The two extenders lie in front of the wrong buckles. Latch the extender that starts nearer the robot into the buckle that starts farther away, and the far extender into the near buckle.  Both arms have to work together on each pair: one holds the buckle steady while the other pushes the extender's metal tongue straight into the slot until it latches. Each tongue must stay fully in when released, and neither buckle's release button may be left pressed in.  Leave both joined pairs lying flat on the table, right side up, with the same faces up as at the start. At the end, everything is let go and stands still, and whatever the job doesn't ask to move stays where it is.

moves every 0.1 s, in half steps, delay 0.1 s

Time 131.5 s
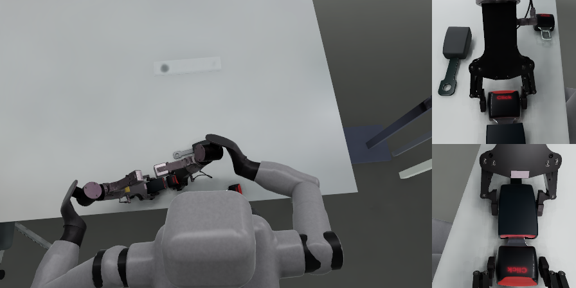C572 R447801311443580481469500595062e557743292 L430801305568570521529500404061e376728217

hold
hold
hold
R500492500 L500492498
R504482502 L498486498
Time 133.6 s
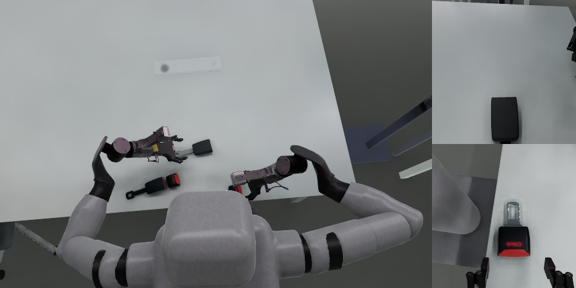C572 R514791302448585490480499598070e611715264 L458790340576562520525500403070e386742251

hold
hold
R492508497 L514506503
R484514496 L527510507
R473530491 L555524513
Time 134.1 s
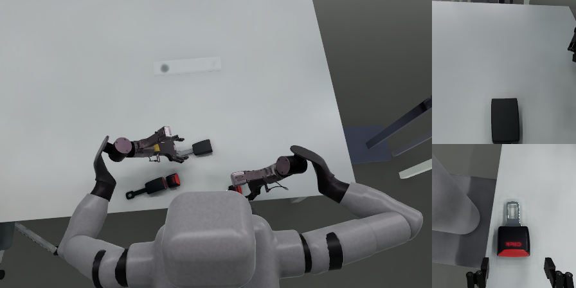C572 R514792302448585490480499598070e610716264 L460791340576562520525500403070e388743252

R467544491 L577538518
R471542489 L573540513
R479534492 L555536511
R488522495 L531524509
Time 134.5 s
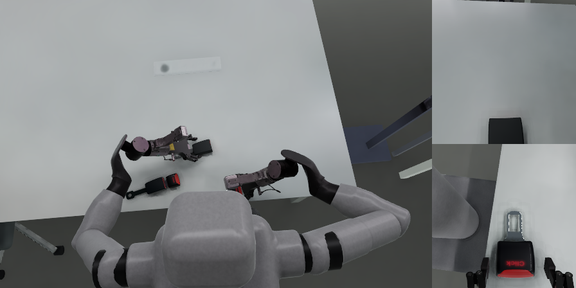C572 R508799301448585490480499598070e607722265 L473798343576562520525500403070e395747256

R494514495 L518512504
R498508498498500500470 L506504503500502500466
R498504498498500500470 L502502500500502500466
R498502498500500500480 L502500500500500500478
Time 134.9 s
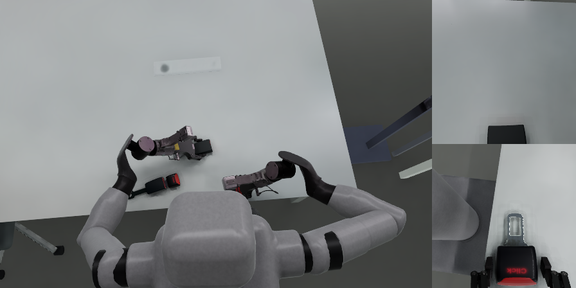C572 R507801300448585490480500598057e606723266 L476801344576562519524500403054e398748258

R498500498500500500488 L502500500500500500488
R498500498500500500488 L502500500500500500488
R498500498500500500488 L502500500500500500488
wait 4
R500494504
R499488506
R498468538
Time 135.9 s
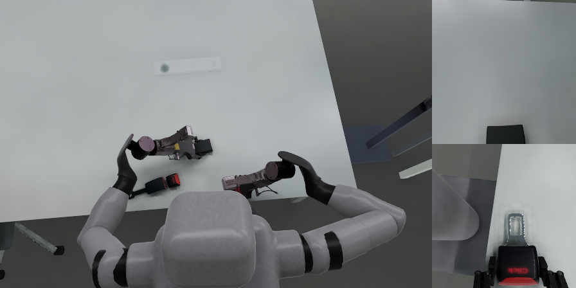C572 R507801300448585490480500598053e605724266 L476801344576562519524500403050e398748258

R499452568
R499458610504498498490
R501472631
R502484643504498498490
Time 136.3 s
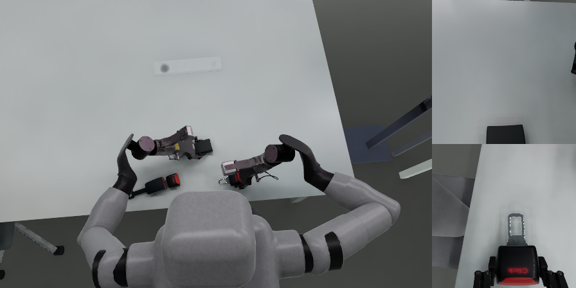C572 R507794314449585488478501598053e602724274 L476801344576562519524500403050e398748258

R506492641
R503506635502498498490
R503518629
R489524593
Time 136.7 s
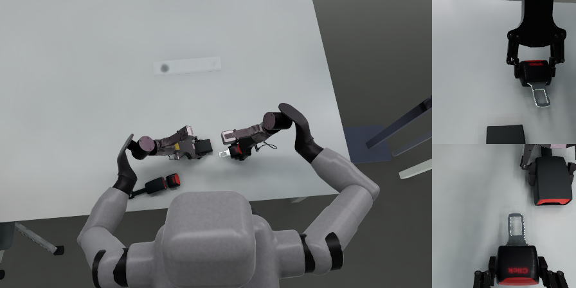C572 R508795341450586488476500597053e591727288 L476801344576562519524500403050e398748258

R480526560e453488550
R480518524e477482534
R493508511
R498502504
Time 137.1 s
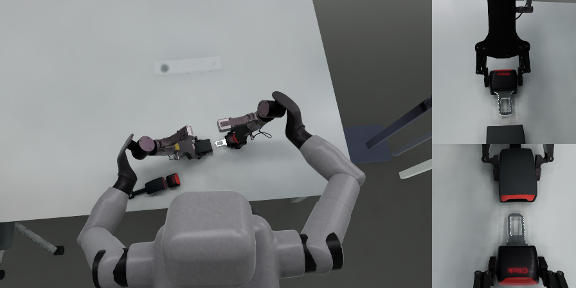C572 R504800351451586488476500597053e583726296 L476801344576562519524500403050e398748258

hold
R500498504
R500498504
R500498504
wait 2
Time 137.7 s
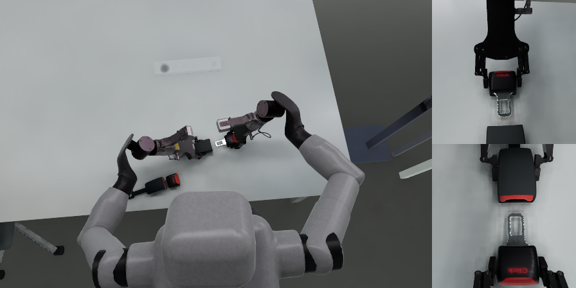C572 R504800352451586488476500597053e582725296 L476801344576562519524500403050e398748258

hold
R496500500
R492504499
R482504496
R475506491
R471504489e491490513
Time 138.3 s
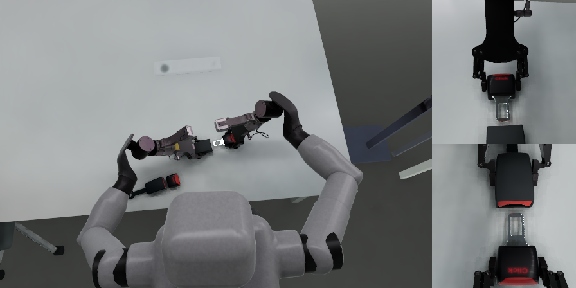C572 R502800352450586489477500597053e581726297 L476801344576562519524500403050e398748258

R469502487e491488513
R473500491
R469500491
R469500491
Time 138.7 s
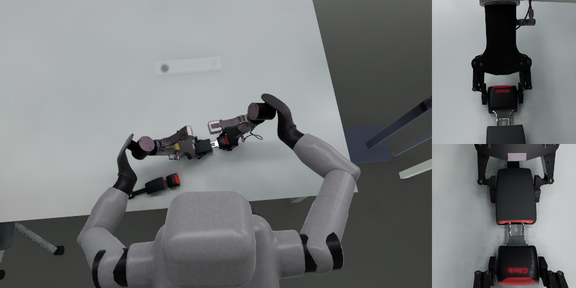C572 R496801350451586488477500597053e579725299 L476801344576562519524500403050e398748258

R469500491
R475498491
R483498492
R494498495e501488508
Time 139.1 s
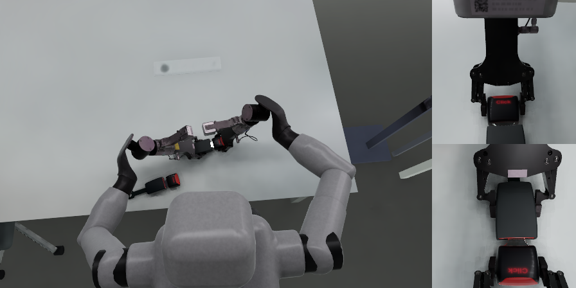C572 R492801349451586489477500597053e577725300 L476801345576562519524500403050e398748258

R498498496e503486508
R504498498
R508498499
R510498501
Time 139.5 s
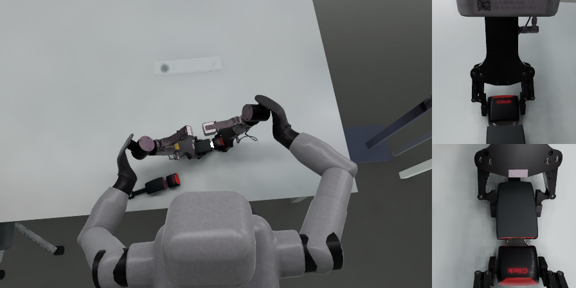C572 R492801349451586489477499597053e577724300 L476801345576562519524500403050e398748258

R510500501
R506500501
R506500501
R506500501
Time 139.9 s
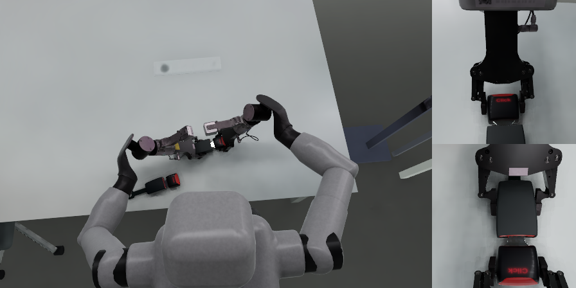C572 R493801349450586488476500597053e578724300 L476801344577561519524500403050e398748258

R506500501
R506500501
R504500500
R504500500
R504500500
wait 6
R502502500500498500514 L498502500500500500516
R502502500500498500512 L498502500500500500516
R500502500500500500509 L498500500500500500512
R494500497
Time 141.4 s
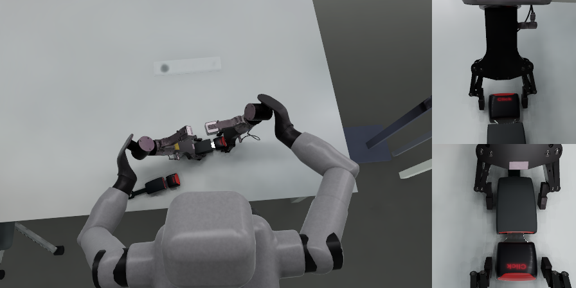C572 R494801349451586488476500597063e578723300 L476801344576562519524500403063e398748258

R494500497
R494500497
R496500498
R500492500500500500507 L498492498500500500507
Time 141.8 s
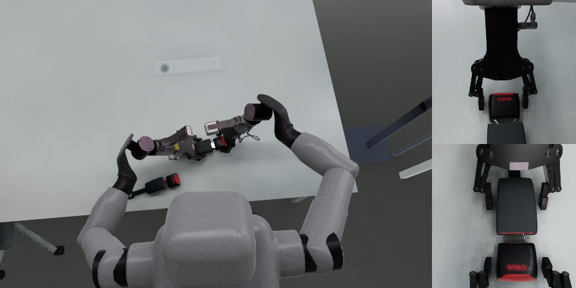C572 R494801349451586488476500597064e578723300 L475801344576562519524500403064e397748258

R506484501500500500507 L496484498500500500507
R529454507500500500505 L473454493
R551428515 L451430489
R562424522 L437428490
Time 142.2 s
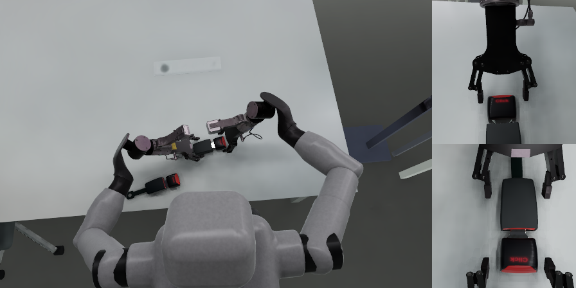C572 R497795349451586487475500597070e581721300 L472794343577561518524499403070e394746256

R564434520 L437438488
R545458514e530460499 L457462492
R525478510e518466504 L476482496
R514492505 L490494495
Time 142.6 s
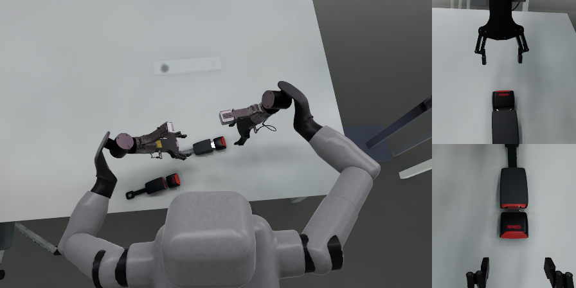C572 R507784352450586487476500597070e588714299 L462784341576562519524500403070e387742253

R506496505 L496498500e490490501
Le492490503
hold
hold
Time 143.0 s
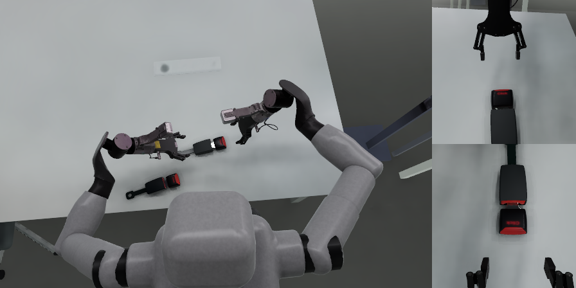C572 R508783353451586488476500597070e589712299 L461783340577562519524500403070e385740253

hold
hold
hold
hold
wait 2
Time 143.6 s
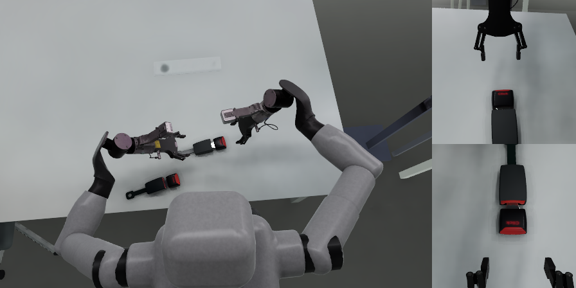C572 R508783353451586488476500597070e589712299 L461783341576562519524500403070e385740253

hold
hold
hold
hold
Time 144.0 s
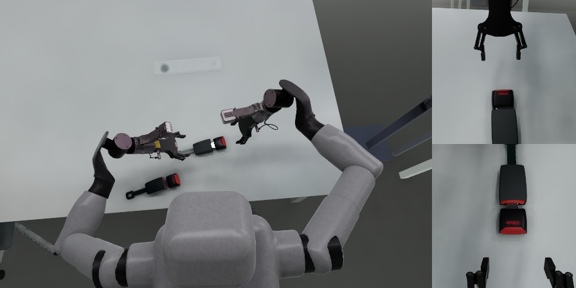C572 R508783353451586488476500597070e589712299 L461783341576562519524500403070e385740253

hold
hold
hold
hold
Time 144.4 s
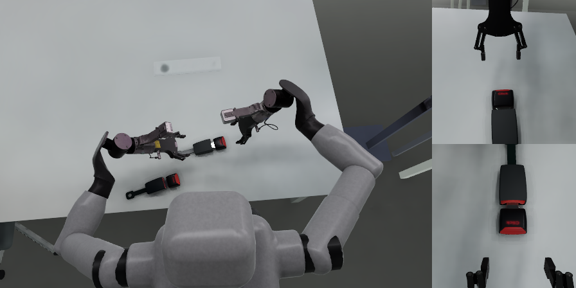C572 R508783353451586488476500597070e589712299 L461783341576562519524500403070e385740253

done
